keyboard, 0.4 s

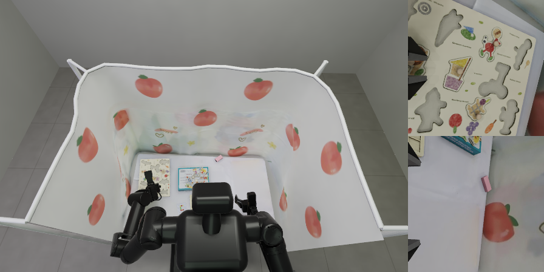R 266 1353 365, -13 59 80, 99 1 15, 86. L -323 1453 453, -14 87 46, 96 0 30, 19. Camera 1499, 1 86 51, 100 -1 0

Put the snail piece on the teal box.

L> a6 f1 s1 q1
